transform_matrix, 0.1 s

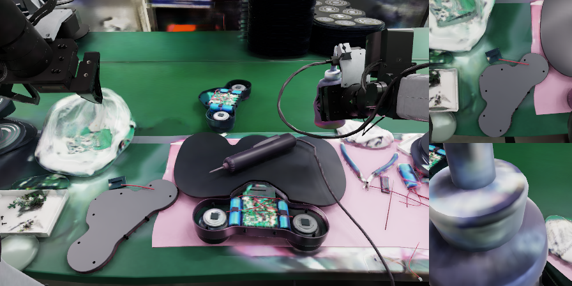R 445 -212 182, 82 12 -57, 17 -99 3, 59. L 280 263 301, 46 0 -89, 0 -100 0, 98. Camera -116 13 541, 76 4 -64, 3 -100 -3
right matrix: 0.553 0.168 0.816 0.445 0.122 -0.985 0.121 -0.212 0.824 0.033 -0.565 0.182; gripper: 0.059
left matrix: 0.890 0.000 0.456 0.280 0.002 -1.000 -0.004 0.263 0.456 0.004 -0.890 0.301; gripper: 0.098

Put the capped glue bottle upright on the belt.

right matrix: 0.506 0.133 0.852 0.480 0.104 -0.990 0.092 -0.202 0.856 0.042 -0.515 0.194; gripper: 0.042
left matrix: 0.890 -0.001 0.456 0.280 0.002 -1.000 -0.004 0.263 0.456 0.005 -0.890 0.302
